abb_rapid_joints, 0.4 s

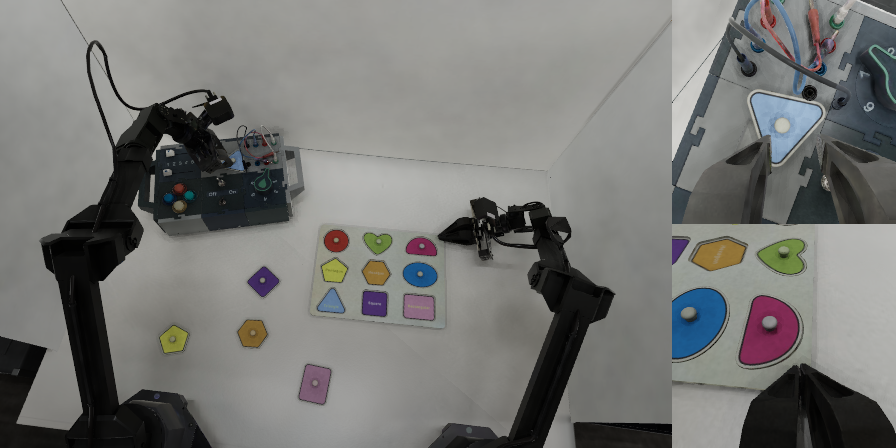R joints -18 65 -30 51 87 -131, 500 -272 16, -7 85 -52, 100 8 -1, 0. L joints 6 47 -35 -26 66 70, 604 275 133, 25 -37 -90, -82 -57 0, 31. Camera 61 -32 934, 44 3 -90, 9 -100 1
T_ROB_R: MoveAbsJ [-18.4,65.5,-30.3,51.5,87.3,-131.0], vmax, fine, tool0;
T_ROB_R: g_MoveTo 0.0;
T_ROB_L: MoveAbsJ [5.7,47.4,-35.4,-26.1,66.0,69.5], vmax, fine, tool0;
T_ROB_L: g_MoveTo 30.6;

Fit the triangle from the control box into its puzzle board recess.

T_ROB_L: MoveAbsJ [5.7,49.0,-38.2,-26.7,66.7,69.2], vmax, fine, tool0;
T_ROB_L: g_MoveTo 32.4;
